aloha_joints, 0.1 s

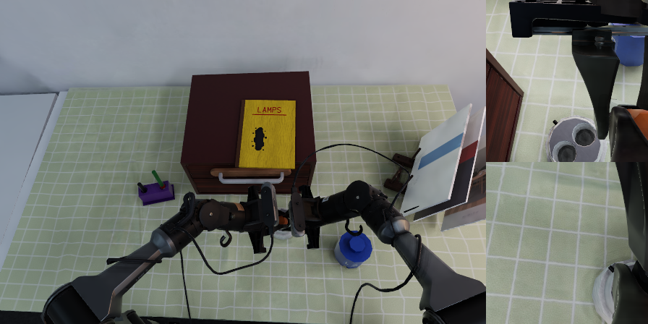R joints 23 89 -61 49 55 -105, 261 -37 163, 1 64 -77, 99 12 11, 24. L joints -39 86 -63 -44 39 73, 253 -20 204, 19 -72 -67, -98 -14 -14, 21. Camera 3 -11 945, 47 10 -88, 7 -99 -8
[-0.683, 1.501, -1.100, -0.768, 0.672, 1.275, 0.21, 0.404, 1.557, -1.063, 0.850, 0.966, -1.837, 0.24]

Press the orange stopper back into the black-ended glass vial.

[-0.678, 1.548, -1.086, -0.780, 0.705, 1.298, 0.00, 0.410, 1.544, -1.086, 0.883, 0.987, -1.839, 0.00]
